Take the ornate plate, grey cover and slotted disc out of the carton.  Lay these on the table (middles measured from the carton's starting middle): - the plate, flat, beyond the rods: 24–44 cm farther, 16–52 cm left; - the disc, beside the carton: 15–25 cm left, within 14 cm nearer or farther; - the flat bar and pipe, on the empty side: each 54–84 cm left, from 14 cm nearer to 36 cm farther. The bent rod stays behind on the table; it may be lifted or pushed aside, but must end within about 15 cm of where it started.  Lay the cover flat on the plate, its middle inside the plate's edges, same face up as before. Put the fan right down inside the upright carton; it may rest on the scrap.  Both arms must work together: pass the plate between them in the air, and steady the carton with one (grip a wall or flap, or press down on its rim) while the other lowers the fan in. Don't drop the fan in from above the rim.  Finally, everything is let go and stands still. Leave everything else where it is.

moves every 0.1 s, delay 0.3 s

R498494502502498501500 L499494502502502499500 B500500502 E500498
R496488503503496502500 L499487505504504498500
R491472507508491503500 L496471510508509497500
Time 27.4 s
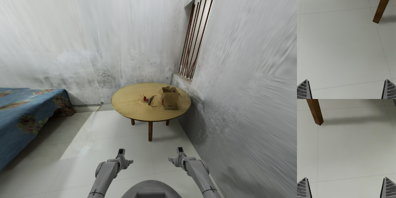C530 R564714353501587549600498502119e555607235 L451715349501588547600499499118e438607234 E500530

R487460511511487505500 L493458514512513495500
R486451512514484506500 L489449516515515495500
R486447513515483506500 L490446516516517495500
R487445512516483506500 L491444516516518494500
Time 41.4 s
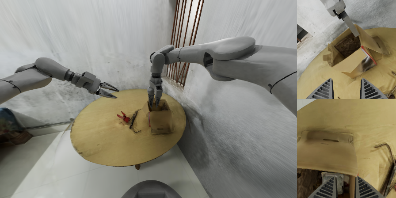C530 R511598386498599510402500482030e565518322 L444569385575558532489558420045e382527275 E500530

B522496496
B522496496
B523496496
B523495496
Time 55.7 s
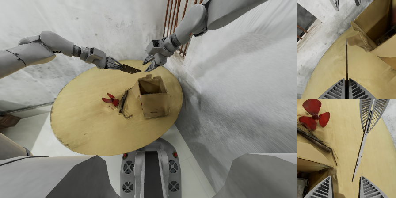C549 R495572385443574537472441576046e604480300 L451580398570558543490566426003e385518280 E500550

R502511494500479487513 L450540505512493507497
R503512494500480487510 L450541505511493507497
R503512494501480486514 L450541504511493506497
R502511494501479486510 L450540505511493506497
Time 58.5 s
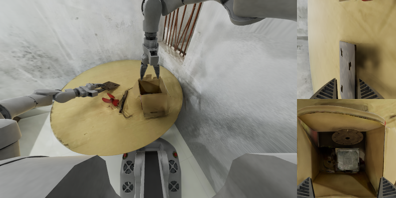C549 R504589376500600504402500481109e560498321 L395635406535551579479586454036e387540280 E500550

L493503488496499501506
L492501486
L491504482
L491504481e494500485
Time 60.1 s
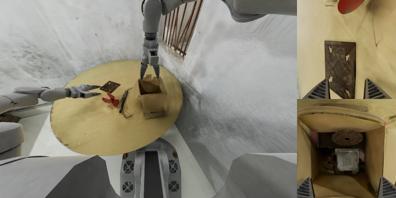C549 R503589376499600504402500480109e560497321 L389634393532561573475579444058e382531269 E500550

L500502498
L500502498
L499502499
L499502499
L499502499
R502504495498500500500 L499498497498501502500
R503509490496500500500 L498494496497502505500
R506523476492500499500 L497484493493504510500
R508534465489500498500 L495478490489505515500
R507547466491500498500 L495468490488506518500
R504556471494500499500 L496475482486506519500
R501559477497500500500 L497488472482507520500
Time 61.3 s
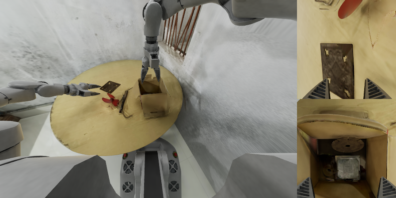C549 R505595371500600497402500481109e561499322 L389629392529569567466572440058e381527267 E500550

R499557482 L498480479484507520500
R498546488 L501467489487508519500
R498536491e501523504 L501464492487508519500
R499527494e501521503 L502462493487508518500
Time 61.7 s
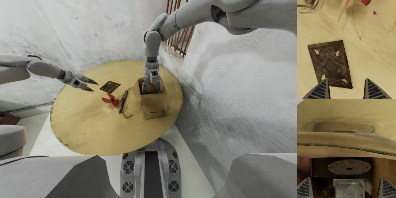C549 R507619360502600491402500481109e563505323 L386616384510588546442543431058e381522266 E500550

R499523494 L503462493487509518500
R498515496 L501452500491508517500
R497510497 L495443499490508519500e526412531
R498505498 L491443498492506519500e529414527
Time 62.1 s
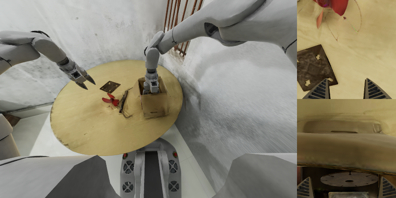C549 R507629359502600491402500481109e563510324 L386609378493596527429514431058e383520274 E500550

R498502499 L484443498493504518500e530421521
R499501500499500500494 L479447499496502515500e524436512
R499501499499500500494 L479454503500500511500e516454503
R499500497499500500488 L488465509503499505500e507475498
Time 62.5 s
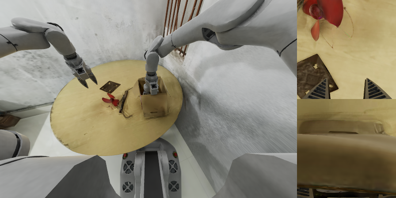C549 R507632358502600491402500481109e563513324 L390604376482597516422496438058e388504283 E500550

R498500497499500500488 L498485506
R498500497499500500494
R499500497500499500488
R499500497500499500494
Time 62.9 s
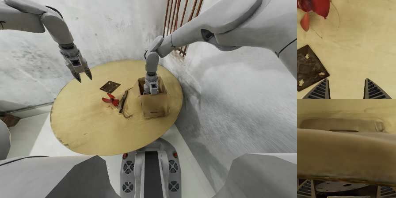C549 R507633359502600491402500481102e563513324 L385593377473595516422489438058e393492285 E500550

R498500496499500500494
R498501496499500500494
R499501497499500500504
R499501497
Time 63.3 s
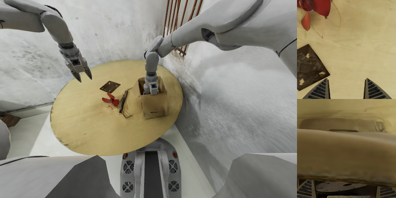C549 R507633359502600491402500481101e563513324 L385593377474595516422489438058e393492285 E500550

R499501496
R499501496
R499501496
R499501497
R499501497
R499501496
R499501496
R499501497
R499501497
R499501496
R498497498
R498494499
R498482503
R497471506500499501504
R495453509505499502504
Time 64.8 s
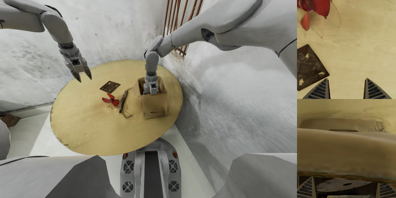C549 R507632359502600491402500482098e563512324 L385593377474595516423489438058e393492285 E500550

R496439509508499502500
R500500500500500500504
R500500500500500500500
R501499494499499500504
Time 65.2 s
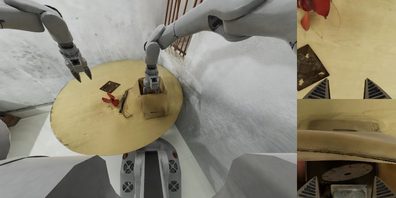C549 R506616361501600495402500480087e564506323 L385593377474595516423489438058e393492285 E500550

R496488501501500501504
R497497499
R497498499500500500504
R498498499
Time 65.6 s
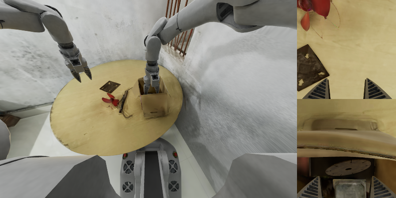C550 R507617361501600495402500481077e565502322 L385593377474595515423489438058e393492285 E500550

R498498499500500500504
R498498499500500501504
R498499499
R498499499500500500504
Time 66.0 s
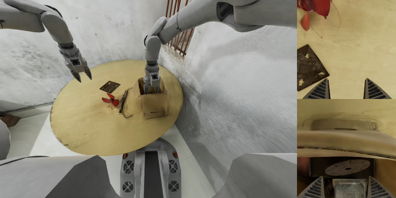C550 R507617361502600495402501481070e565502322 L385593377474595515423489438058e393492285 E500550

R498499500
R498499499500500500504
R498498499500500500504
R498499499
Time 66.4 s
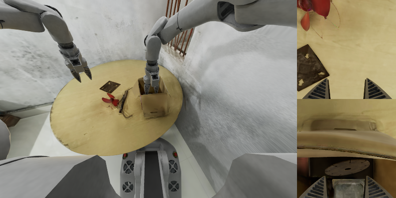C550 R507617361501600495402500481060e565501322 L385593377474595515423489438058e393492285 E500550

R498499499500500501504
R498499499
R498499499500500500504
R498498499500500500504
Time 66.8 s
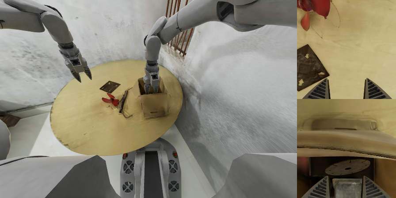C550 R507617361501600495402501480052e565501322 L385593377474595515423489438058e393492285 E500550

R498498499
R498498500500500500504
R498499499
R498499499500500500504
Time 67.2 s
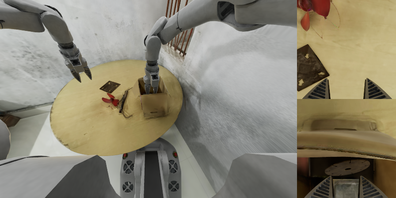C550 R507617361501600495402500480042e565501322 L385593377474595515423489438058e393492285 E500550

R498499498500500500504
R498499498
R498499499499500501504
R498499499
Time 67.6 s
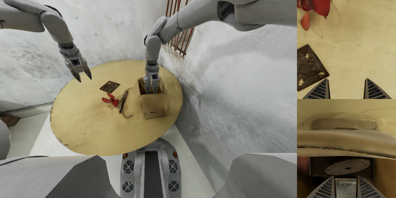C550 R507616361501600496402501481033e565501322 L385593377474595515423489438058e393492285 E500550

R498499497499500500504
R497499497500500500504
R498499498
R498499499500500500504
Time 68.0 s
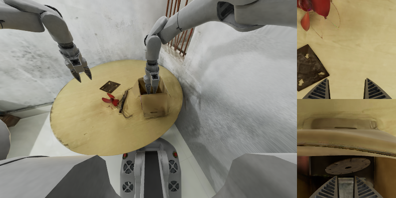C550 R507616362501600496402500481024e565501322 L385593377474595515423489438058e393492285 E500550

R498499499
R498499499500500500504
R499499499500500500504
hold
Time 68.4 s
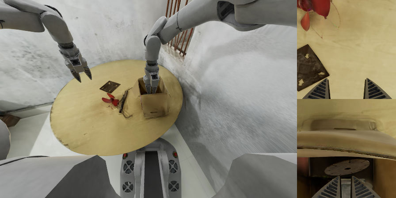C550 R507616361501600496402501481015e565501322 L385593377474595515423489438058e393492285 E500550

R499499499500500501504
R499499499
R499499500500500500504
R498499500500499500504
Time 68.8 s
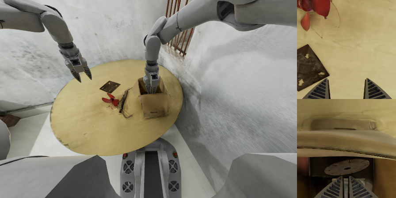C550 R506616361501600495402500481004e565501322 L385593377474595515423489438058e393492285 E500550

hold
R499499498
R498499498
R498499498
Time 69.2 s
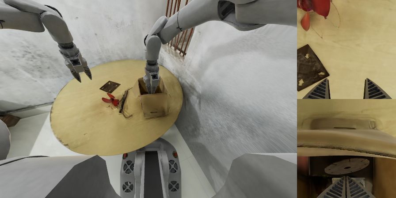C550 R507616362501600496402500481000e565501322 L385593377474595515423489438058e393492285 E500550

R498500497499499499540
R498501496498498498540
R496504493496496496540
R495506491496494495540
R494510490497495497540
R495512490498498499540
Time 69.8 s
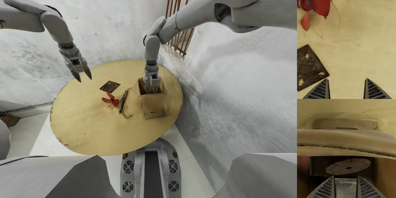C550 R507617362504600495402503479040e564503323 L385593377474595515423489438058e393492285 E500550

R497511492499499500539
R498511494499499500525
R499508495499500500510
R499505497
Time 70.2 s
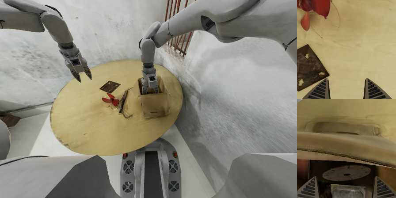C550 R506620359508599492403506475099e559508323 L385593377474595515423489438058e393492285 E500550

R500502499
R500502499
hold
hold
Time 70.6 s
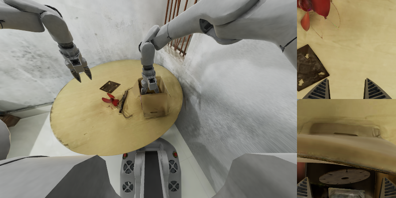C550 R506623358508599491403505475115e559509324 L385593377474595515423489438058e393492285 E500550

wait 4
R500501499
R501503499
R502508498
R502513497
R502515496
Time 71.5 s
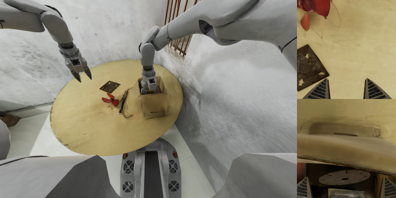C550 R506624358508599491403505475115e559510324 L385593377474595515423489438058e393492285 E500550

R502516496
R502514497
R501511497
R500507498
